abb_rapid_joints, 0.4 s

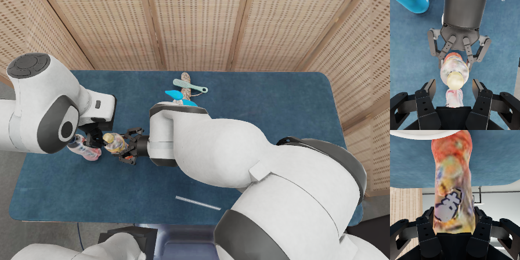R joints 29 28 19 -124 124 137 -25, 366 303 137, 3 93 -36, -100 4 0, 56. L joints -9 -29 17 -154 10 125 41, 367 306 258, 0 -1 -100, -100 -9 0, 57. Camera 158 2 881, 37 3 -93, 10 -99 1
T_ROB_R: MoveAbsJ [29.5,27.9,18.6,-123.5,123.9,137.3,-24.6], vmax, fine, tool0;
T_ROB_R: g_MoveTo 55.6;
T_ROB_L: MoveAbsJ [-8.5,-29.4,17.5,-153.6,9.9,124.9,40.5], vmax, fine, tool0;
T_ROB_L: g_MoveTo 56.7;

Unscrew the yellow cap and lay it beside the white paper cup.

T_ROB_R: g_MoveTo 16.1;
T_ROB_L: MoveAbsJ [-8.3,-26.8,18.3,-156.0,10.3,129.6,40.9], vmax, fine, tool0;
T_ROB_L: g_MoveTo 56.8;
